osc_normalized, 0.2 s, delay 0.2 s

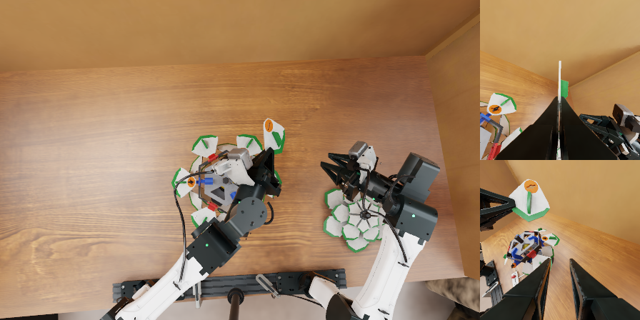R 356 -258 337, 56 69 -45, 67 -70 -25, 27. L 375 -103 383, 86 -43 -28, -13 -71 69, 3. Camera 271 -28 1115, 12 -2 -99, -4 -100 1

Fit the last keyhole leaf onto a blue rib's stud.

[0.017, 0.005, 0.002, 0.006, 0.005, 0.006, 0.45, -0.004, -0.101, -0.090, -0.059, -0.036, -0.012, 1.00]
